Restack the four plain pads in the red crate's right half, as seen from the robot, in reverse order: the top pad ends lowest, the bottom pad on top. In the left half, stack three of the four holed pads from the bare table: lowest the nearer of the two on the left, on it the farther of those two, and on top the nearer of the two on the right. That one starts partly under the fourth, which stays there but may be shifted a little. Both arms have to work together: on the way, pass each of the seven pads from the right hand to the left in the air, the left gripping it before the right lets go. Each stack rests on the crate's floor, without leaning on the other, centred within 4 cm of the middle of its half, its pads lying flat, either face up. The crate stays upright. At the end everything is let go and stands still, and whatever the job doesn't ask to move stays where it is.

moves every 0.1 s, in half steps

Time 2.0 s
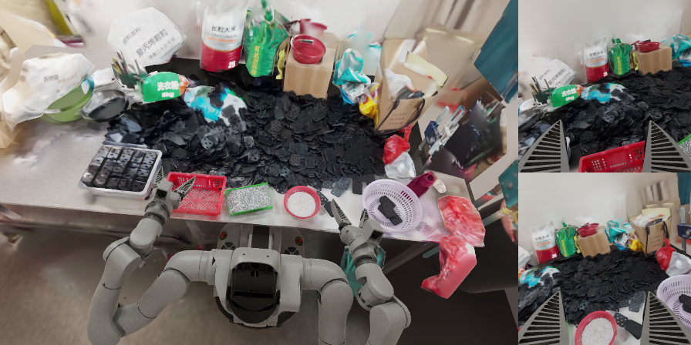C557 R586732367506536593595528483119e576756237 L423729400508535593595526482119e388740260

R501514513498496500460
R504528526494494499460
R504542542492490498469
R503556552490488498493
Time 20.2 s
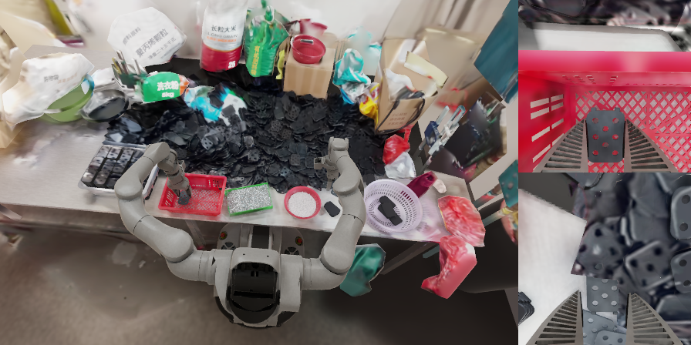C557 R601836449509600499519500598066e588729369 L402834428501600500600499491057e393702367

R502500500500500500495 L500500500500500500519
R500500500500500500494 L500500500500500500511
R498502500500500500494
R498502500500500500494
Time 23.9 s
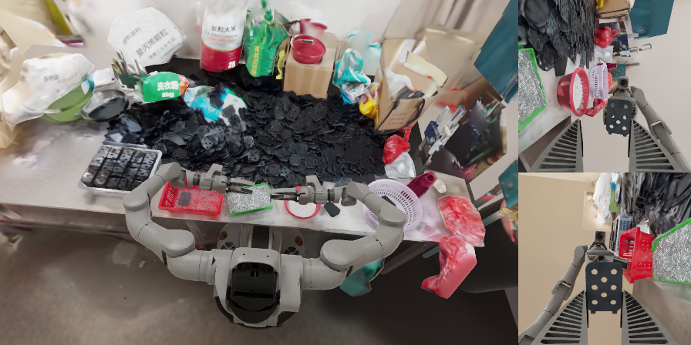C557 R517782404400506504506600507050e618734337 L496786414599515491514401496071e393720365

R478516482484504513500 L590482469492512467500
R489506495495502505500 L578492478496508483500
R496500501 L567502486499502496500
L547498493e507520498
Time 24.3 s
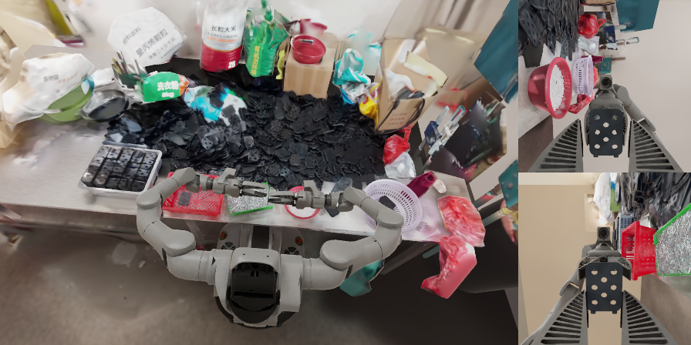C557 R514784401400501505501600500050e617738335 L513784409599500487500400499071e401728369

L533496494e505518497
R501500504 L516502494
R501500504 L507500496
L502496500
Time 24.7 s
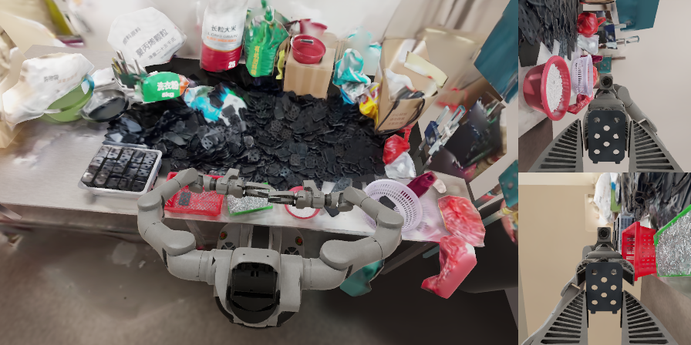C557 R514784402400501505501600500050e617738335 L516785408599500486500400499071e401730369

L501496502
L501496502
L501496502
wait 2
L500498500500500498495
L500498500500500498495
L500502500500500500494
L500504500500500502494
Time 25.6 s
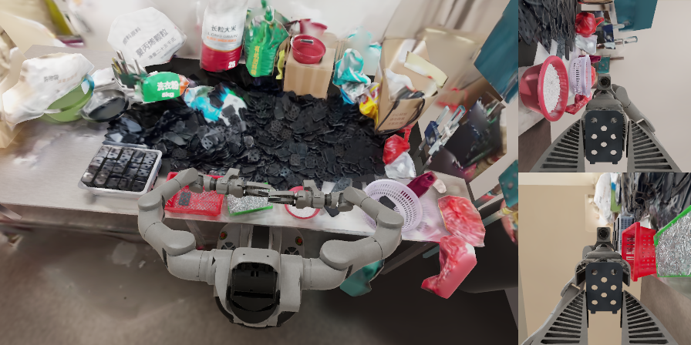C557 R514784402400501505501600500050e617738335 L516784409599499486499400499063e401730369

L500502500500500500494
L500498500500500500494
L500500500500500500494
L500500500500502500494
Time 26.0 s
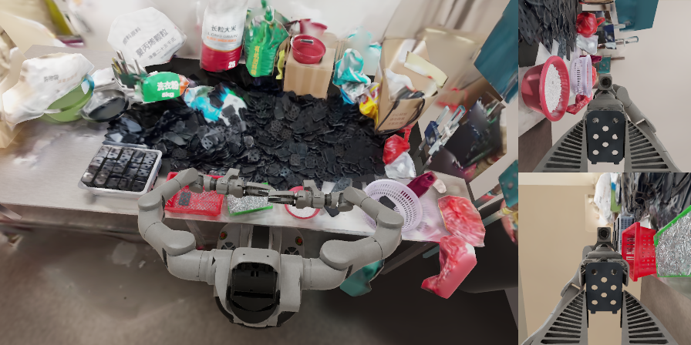C557 R514784402400501505501600500050e617738335 L516784409599500486499400499054e401730369

L500500500500502500494
L500498500500500500494
L500498500500500500495
L500500498500500500507
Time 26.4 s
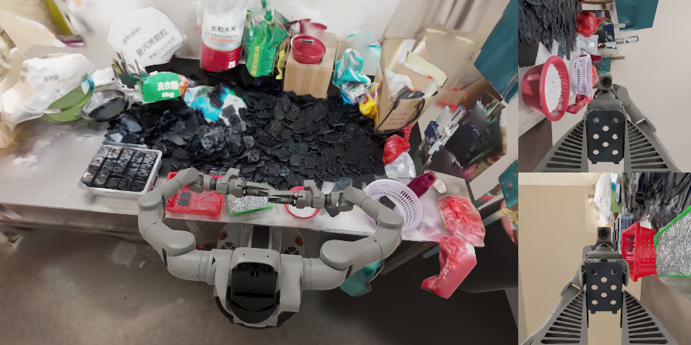C557 R514784402400501505501600501050e617738335 L516784409599500486500400499053e401730369

hold
R500500500498500500518
R500500500498500500518
R500498498500500502511
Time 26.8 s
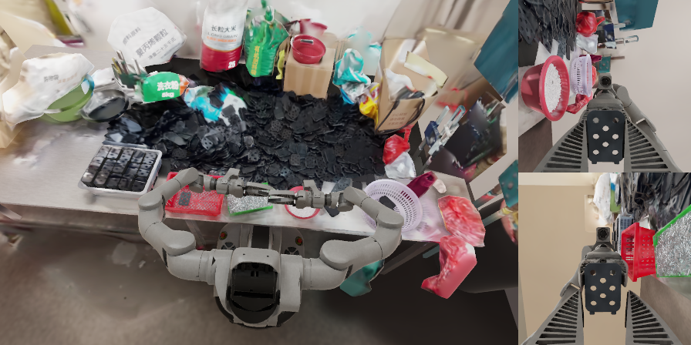C557 R514784402400501505501600500066e617738335 L516784408599500486500400499053e401730369

hold
hold
hold
hold
R512504503499500496500 L486502505498500508500
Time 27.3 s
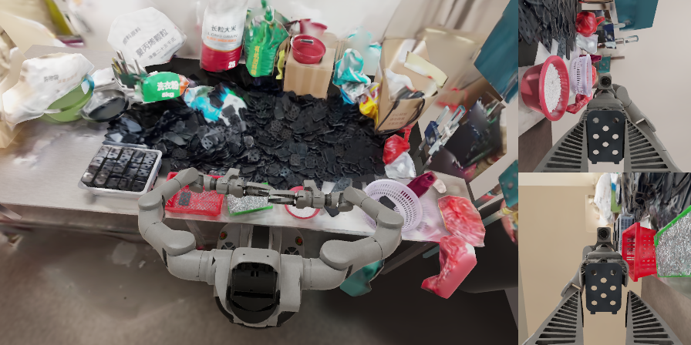C557 R514784402400501505501600500066e617738335 L516784409599501486501400500053e401729369

R526506504500502494500 L473506510496500516500
R553518518497506481500 L460508519496500532500
R573530529495508470500 L457512524495500544500
R588528545493512461500 L451510529496500547500
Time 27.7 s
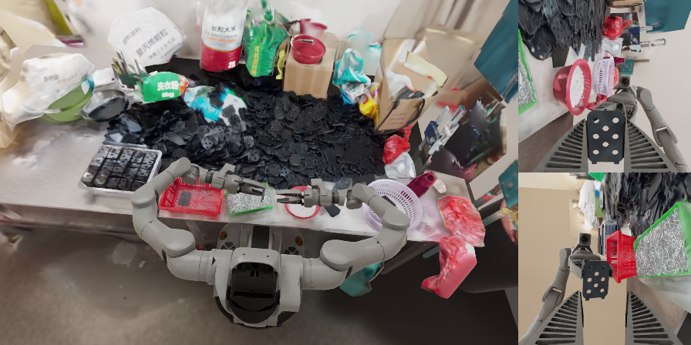C557 R525790406402518509517598497066e620733334 L508788412596524486525403504053e398720369

R594530553491514454500 L451514531500500549500
R596522551489514452500e514464495 L437516536503500552500
R595514549489514452500e508468500 L426516539505500555500
R593512538487514455500 L404516544508500558500
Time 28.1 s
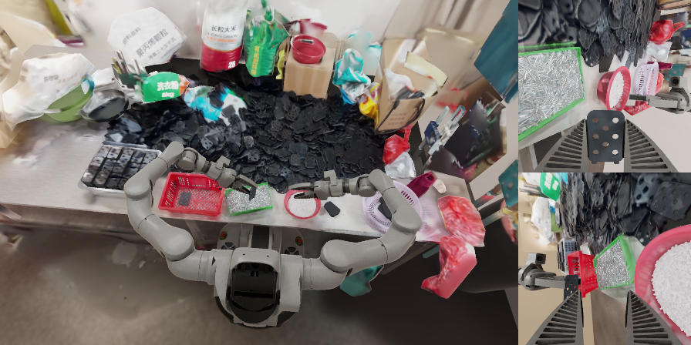C557 R545797416416551515549586485066e622726333 L493796417579559486561421506053e397706370

R593506540488512458500 L389514548512500559500
R599502540490512458500 L379508546513502555500
R599498542490512458500 L374504540513502553500
R603502543488514456500 L370502533512500549500
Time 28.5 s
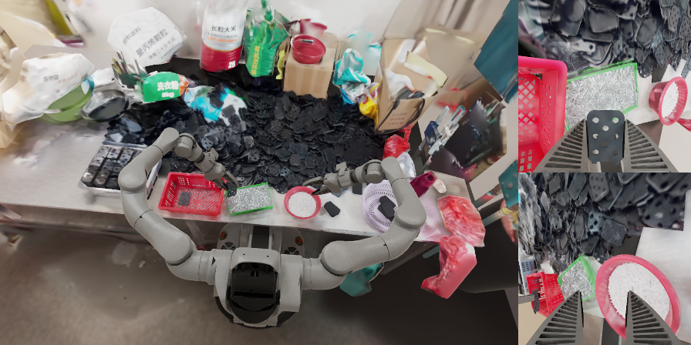C557 R566801422437576516571564471066e622719336 L467801423549587490587451501053e398693370

R607508544489514454500 L371500529513500545500
R606518547491514452500 L368502524514500541500
R602528546491516452500 L367504520515500539500
R596542543491516452500 L362508517516500535500
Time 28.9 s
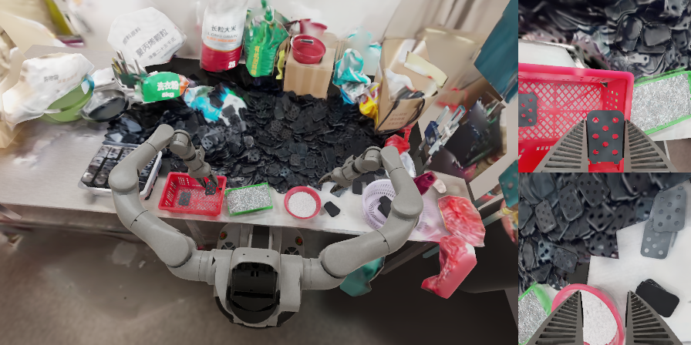C557 R587807428465593513583537459066e620713342 L443803426524597497597476498053e395686366

R593552540491516454500e475504541 L362508515517500531500
R578554534491516461500e473514541 L368510510517502523500
R564564523490514466500 L375510505514504518500
R548558514492510473500 L399506499509504513500
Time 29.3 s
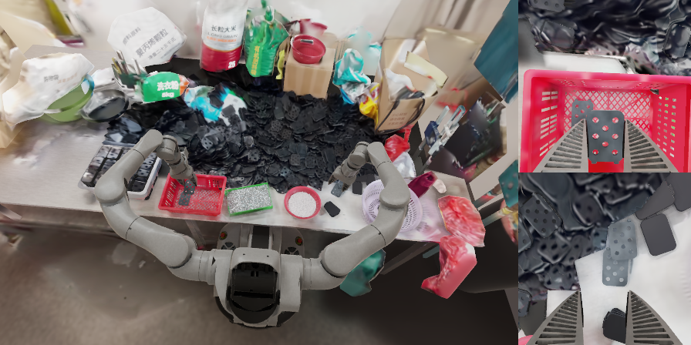C557 R606819435497600509585507447066e614715350 L413805429505600509600496494053e387687356

R534552511495506480500 L418506498504506507500
R521538505497504489500 L443504498503504505500
R514528503498502493500 L458506496
R506514501 L480502499
